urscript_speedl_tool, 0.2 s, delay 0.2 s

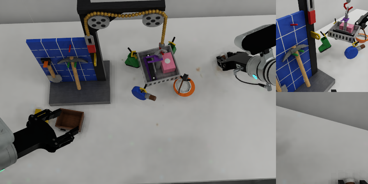R 250 773 439, -26 76 60, 92 0 40, 28. L -164 653 206, 58 59 56, 69 0 -72, 53. Camera 794, 0 92 40, 100 0 0

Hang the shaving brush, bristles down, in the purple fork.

speedl(in_tool([0.000, 0.006, 0.004, 0.01, -0.03, -0.01]), a=5) # right
rq_move(243) # right
speedl(in_tool([0.000, 0.000, 0.000, 0.00, 0.00, 0.00]), a=5) # left
rq_move(38) # left
